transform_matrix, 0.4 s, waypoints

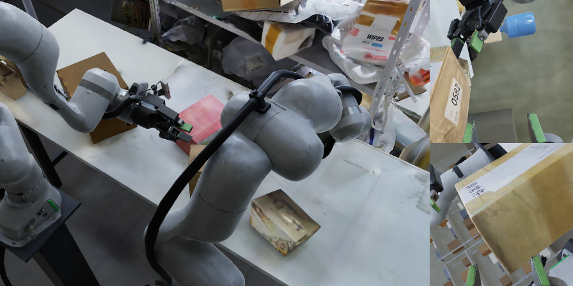R 401 -238 198, -67 68 -29, -8 -46 -89, 51. L 330 -64 266, 11 -99 -8, -6 -9 99, 51. Camera -303 -552 1260, 51 32 -79, 54 -84 0
right matrix: 0.738 -0.083 -0.670 0.401 0.570 -0.455 0.684 -0.238 -0.361 -0.887 -0.289 0.198; gripper: 0.051
left matrix: 0.992 -0.062 0.111 0.330 0.105 -0.092 -0.990 -0.064 0.072 0.994 -0.085 0.266; gripper: 0.051

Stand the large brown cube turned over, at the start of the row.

right matrix: 0.653 -0.023 -0.757 0.404 0.737 -0.212 0.642 -0.243 -0.175 -0.977 -0.122 0.177
left matrix: 0.990 -0.004 0.142 0.296 0.142 -0.009 -0.990 -0.051 0.005 1.000 -0.008 0.238
